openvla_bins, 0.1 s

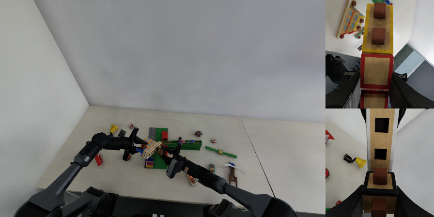R -2 220 668, -82 -36 45, 35 -93 -10, 31. L -95 188 649, 83 29 48, 37 -92 -9, 31. Camera 906, 3 -69 -72

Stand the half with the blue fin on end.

127 127 129 128 128 128 0 128 128 128 128 128 128 0
